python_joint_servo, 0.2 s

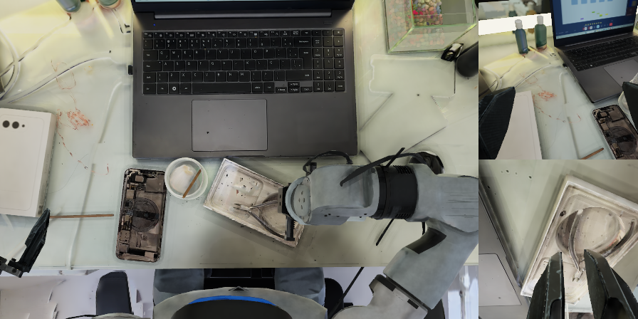R joints -87 -55 61 -36 -73 -86 12, 171 -76 54, 1 15 -99, -100 5 0, 15. L joints 15 46 93 -44 -38 81 -79, 166 283 188, 89 -37 -28, -37 -93 4, 82. Camera 161 6 862, 9 -1 -100, 0 -100 1
right.servo_j([-1.520, -0.956, 1.071, -0.627, -1.266, -1.501, 0.206])
right.gripper.move(0.015)
left.servo_j([0.254, 0.801, 1.621, -0.762, -0.656, 1.420, -1.374])
left.gripper.move(0.082)

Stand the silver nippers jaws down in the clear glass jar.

right.servo_j([-1.500, -0.948, 1.122, -0.637, -1.308, -1.454, 0.205])
right.gripper.move(0.016)
